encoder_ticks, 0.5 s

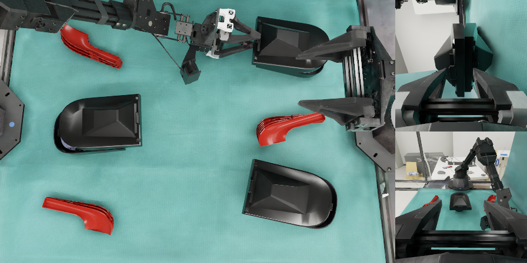R joints -1 -54 69 -2 -15 2, 4 -176 306, 1 100 -1, 100 0 2, 66. L joints 27 47 3 47 -51 63, 189 -140 71, -12 -98 -13, 5 12 -99, 41. Camera -192 -10 791, 23 -1 -97, 1 -100 1
2040,1436,2833,2024,1879,2065,66,2359,2578,2078,2580,1465,2764,41

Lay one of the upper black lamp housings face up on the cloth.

2040,1436,2833,2024,1879,2065,66,2358,2579,2070,2575,1470,2756,0
